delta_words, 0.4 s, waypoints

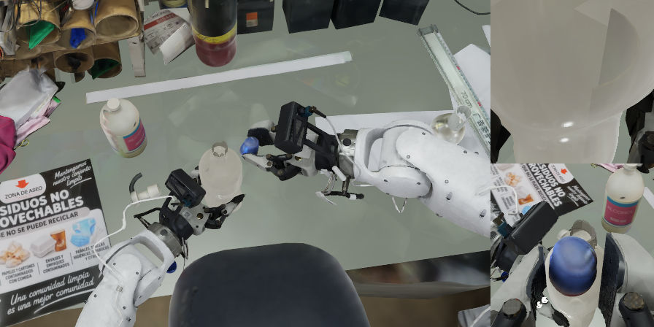R 8 897 406, -95 26 20, 21 0 98, 34. L -41 1111 425, 67 10 74, 74 0 -67, 77. Camera 1230, 0 92 39, 100 0 0

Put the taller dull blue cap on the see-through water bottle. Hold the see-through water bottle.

R left 49 down 6 away 15 tipaway 0 close 34 L right 0 close 40
